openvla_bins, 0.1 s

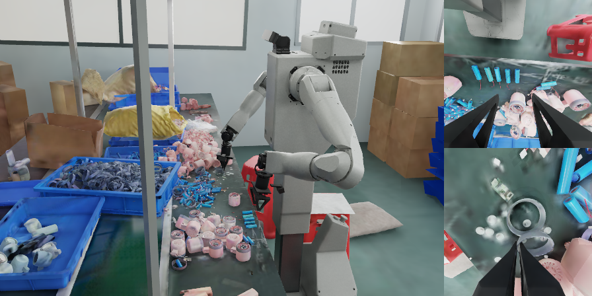R 11 125 2368, -11 96 27, -97 -16 17, 5. L 157 254 1738, -16 93 32, 16 35 -92, 59. Camera 947, 0 -94 -34

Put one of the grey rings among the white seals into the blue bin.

129 123 126 128 128 128 0 128 128 128 128 128 128 169
